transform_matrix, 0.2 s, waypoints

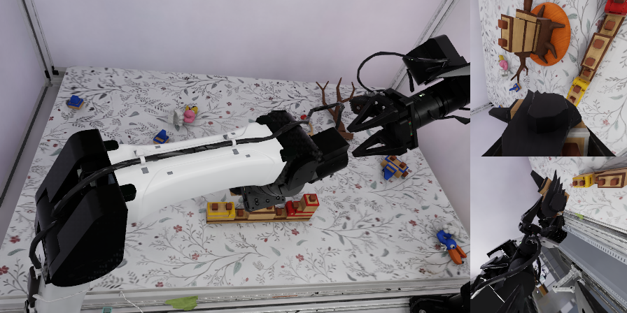R 236 -110 306, -23 86 -45, -28 -50 -82, 53. L 234 69 189, 56 8 -83, -79 -24 -56, 63. Camera -122 206 699, 62 -18 -77, -10 -98 15
right matrix: 0.933 -0.276 -0.233 0.236 0.068 -0.501 0.863 -0.110 -0.355 -0.821 -0.448 0.306; gripper: 0.053
left matrix: 0.243 -0.794 0.557 0.234 -0.967 -0.242 0.077 0.069 0.074 -0.557 -0.827 0.189; gripper: 0.063

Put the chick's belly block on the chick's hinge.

right matrix: 0.933 -0.277 -0.231 0.237 0.064 -0.505 0.861 -0.111 -0.355 -0.818 -0.453 0.304; gripper: 0.054
left matrix: 0.469 -0.737 0.487 0.237 -0.861 -0.505 0.063 0.079 0.199 -0.448 -0.871 0.180; gripper: 0.051
